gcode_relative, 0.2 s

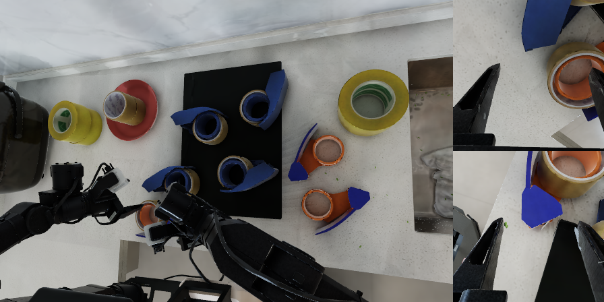R 171 161 89, -18 75 -64, 97 24 1, 65. L 257 291 109, 14 -19 -97, -78 -62 1, 79. Camera 277 -211 719, 12 34 -93, -3 -94 -34

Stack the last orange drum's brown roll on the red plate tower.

T1 G91 G1 X0.3 Y-0.2 Z0.3 A0.0 B0.1 C-0.1 S66.1
T2 G91 G1 X-0.7 Y3.1 Z1.4 A-1.4 B-0.8 C-14.7 S94.4
